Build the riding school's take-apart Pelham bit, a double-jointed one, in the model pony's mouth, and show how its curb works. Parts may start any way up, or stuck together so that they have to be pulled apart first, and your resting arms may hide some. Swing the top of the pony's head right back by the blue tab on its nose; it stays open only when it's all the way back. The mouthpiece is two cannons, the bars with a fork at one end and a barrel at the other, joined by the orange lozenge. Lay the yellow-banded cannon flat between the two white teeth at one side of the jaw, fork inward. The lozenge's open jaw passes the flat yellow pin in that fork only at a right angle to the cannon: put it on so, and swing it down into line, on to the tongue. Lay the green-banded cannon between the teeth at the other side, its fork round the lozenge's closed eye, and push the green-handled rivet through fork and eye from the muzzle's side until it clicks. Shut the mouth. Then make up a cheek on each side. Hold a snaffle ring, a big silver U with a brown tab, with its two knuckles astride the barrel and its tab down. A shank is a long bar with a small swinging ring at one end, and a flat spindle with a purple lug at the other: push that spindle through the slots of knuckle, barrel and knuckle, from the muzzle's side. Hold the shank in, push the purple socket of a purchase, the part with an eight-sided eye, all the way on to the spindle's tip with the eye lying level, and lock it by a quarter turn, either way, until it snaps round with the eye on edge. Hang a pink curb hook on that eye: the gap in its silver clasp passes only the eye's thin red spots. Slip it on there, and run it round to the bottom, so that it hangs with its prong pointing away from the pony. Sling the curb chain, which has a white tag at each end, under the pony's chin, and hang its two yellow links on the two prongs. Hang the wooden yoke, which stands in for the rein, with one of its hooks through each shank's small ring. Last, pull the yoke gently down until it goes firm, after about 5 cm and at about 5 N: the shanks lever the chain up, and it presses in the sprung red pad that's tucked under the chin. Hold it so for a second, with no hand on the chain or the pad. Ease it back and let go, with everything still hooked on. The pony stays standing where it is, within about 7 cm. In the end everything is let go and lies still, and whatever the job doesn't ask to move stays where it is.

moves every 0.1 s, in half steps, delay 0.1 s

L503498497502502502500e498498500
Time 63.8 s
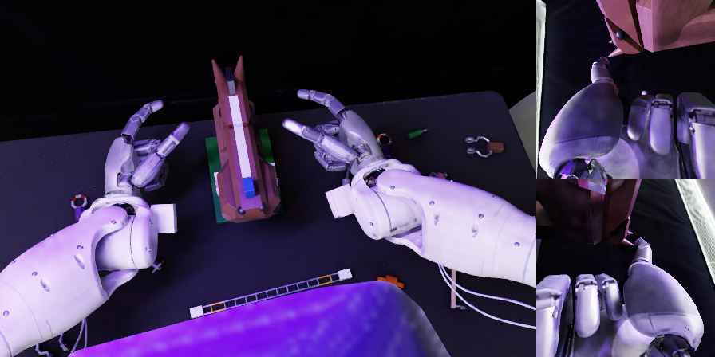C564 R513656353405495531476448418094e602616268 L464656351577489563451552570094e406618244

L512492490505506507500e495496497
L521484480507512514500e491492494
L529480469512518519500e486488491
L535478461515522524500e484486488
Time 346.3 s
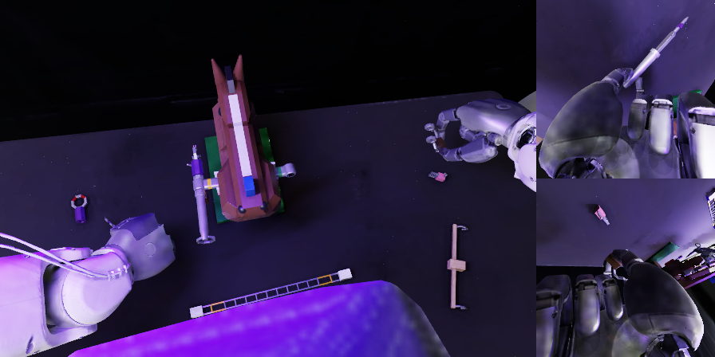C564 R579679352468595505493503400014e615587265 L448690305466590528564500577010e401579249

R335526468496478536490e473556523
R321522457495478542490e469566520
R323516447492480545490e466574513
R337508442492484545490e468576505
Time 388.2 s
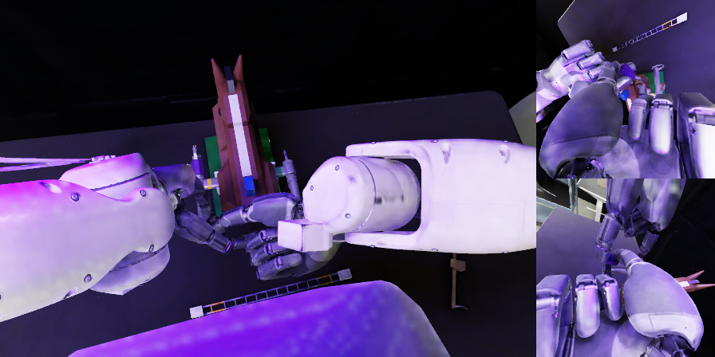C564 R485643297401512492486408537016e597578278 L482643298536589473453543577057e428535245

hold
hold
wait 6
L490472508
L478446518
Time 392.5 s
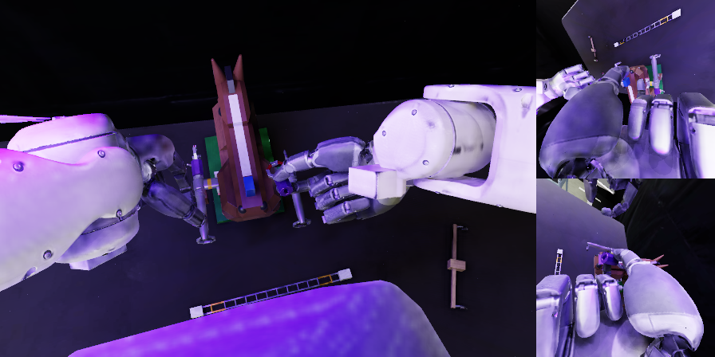C564 R506635314402521496479405522016e601558269 L478632302536589473453543577025e427531238

R508508518504502501490
R506508520e485490505
R507510524502504500490e478488507
R505510524504504501490
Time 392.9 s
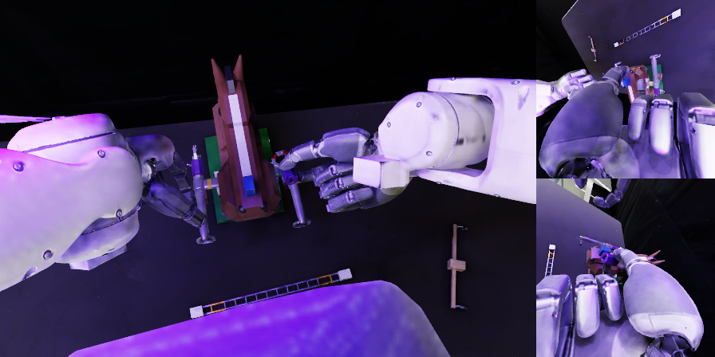C564 R508637319402520498480404521016e599558270 L478632302536589473453543577025e427531238

R505510524
R505512524502502502490
R506512522503502503490
R505510524e479494510
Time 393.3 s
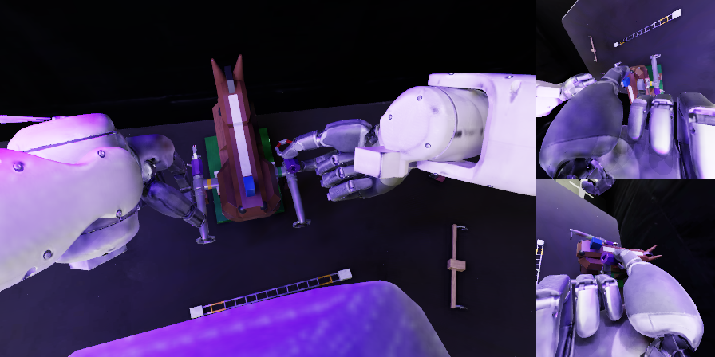C564 R510639325402519500481404519016e597559272 L478632302536589473453543577025e427531238

R504510521502502500490e476492509
R504510521504502501490
R505512524503502503490
R505512524503502503490
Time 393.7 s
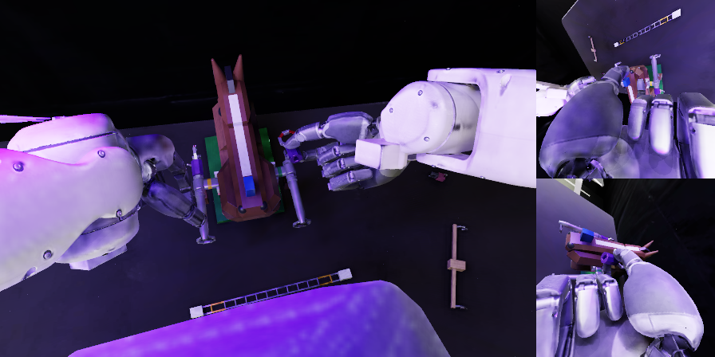C564 R511641329402518502482403517016e594559274 L478632302536589473453543577025e427531238

R505510524502502502490
R505510524502502500490e481500510
R504512521504502501490e479500510
R503510523503502503490
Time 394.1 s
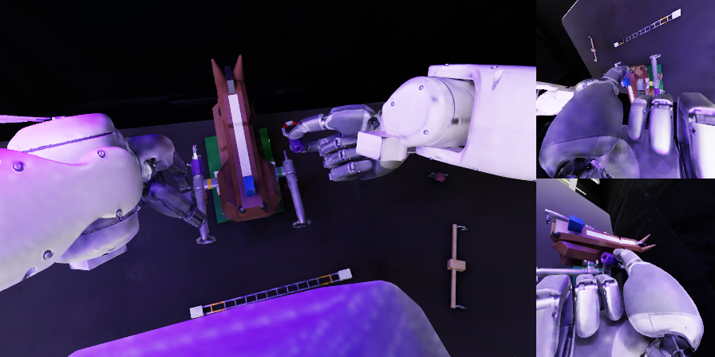C564 R512644335401516504484402515016e592561276 L478632302536589473453543577025e427531238

R506510522502504502490
R502512519503502503490
R500516520503502503490
R500518520503502503490
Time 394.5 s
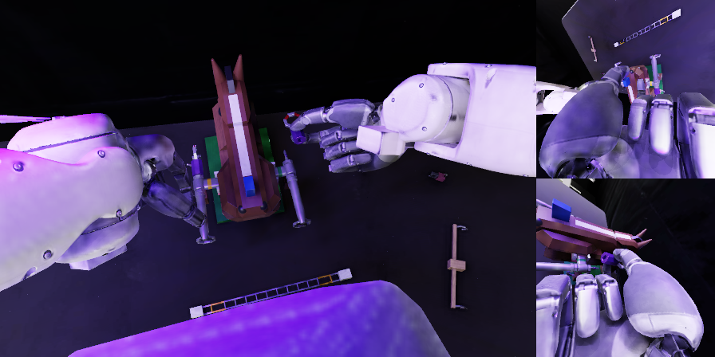C564 R513646340401515507486402513016e590564278 L478632302536589473453543577025e427531238

R500516520505502503490
R502518521505502503490e481512510
R500518520503500503490e481512512
R500516518503500503490
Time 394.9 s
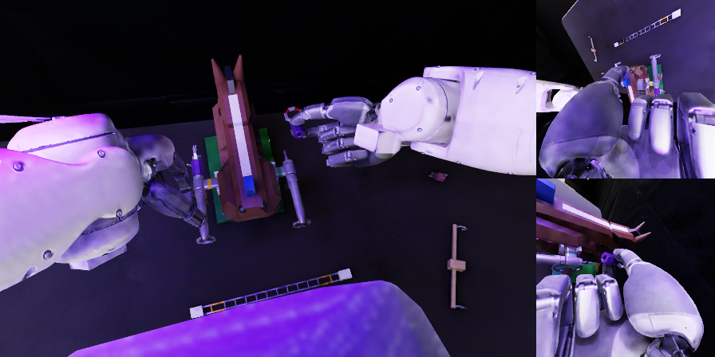C564 R513649345401512509489401510016e588567280 L478632302536589473453543577025e427531238

R501514515503502503490
R494516507505500503490
R489516502505498505490
R490516500503500505490
